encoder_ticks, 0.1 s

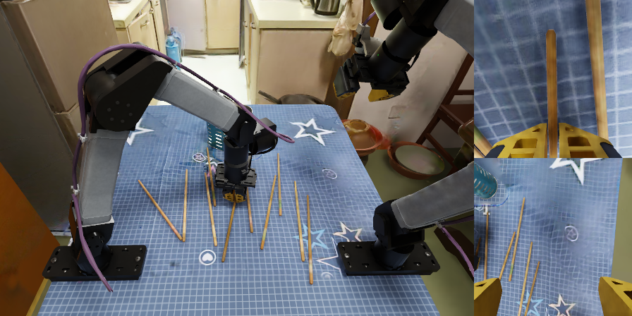R joints 12 66 82 -79 -3 9, 233 -252 284, 43 14 -89, 9 -99 -11, 65. L joints -59 114 72 -49 0 -49, 181 13 13, 0 1 -100, -17 -99 -1, 4. Camera -319 21 582, 76 -2 -65, -2 -100 0
2185,2801,2985,1147,2017,2153,65,1382,3346,2872,1492,2049,1491,4

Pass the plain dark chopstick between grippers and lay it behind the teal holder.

2293,2771,2949,1179,2068,2291,58,1383,3322,2896,1444,2049,1492,0
